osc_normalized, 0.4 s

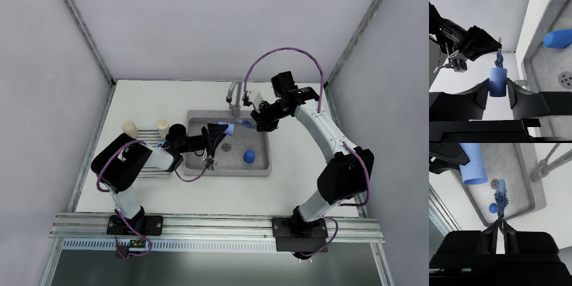R 328 -151 199, 22 53 -82, 92 -38 0, 11. L 314 -24 193, 18 -98 1, 2 0 -100, 42. Camera -169 15 931, 50 0 -86, 1 -100 1

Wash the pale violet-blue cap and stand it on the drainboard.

[0.007, -0.001, -0.001, -0.004, -0.004, -0.003, 1.00, 0.000, 0.003, -0.002, 0.000, 0.000, 0.000, 1.00]
